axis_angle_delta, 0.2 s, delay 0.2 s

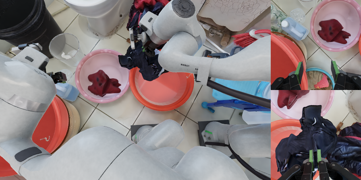R 465 224 405, 16 24 -96, 98 10 19, 10. L 276 616 503, 21 3 -98, 20 -98 1, 65. Camera 102 307 1069, 22 -3 -98, -6 -100 2

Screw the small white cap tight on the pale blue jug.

right position: 1.4 8.8 -1.2; rotation: 0.01 0.08 1.00 10.1; gripper: 0.0
left position: -7.7 -3.7 1.4; rotation: 0.19 -0.37 0.91 14.7; gripper: 6.5
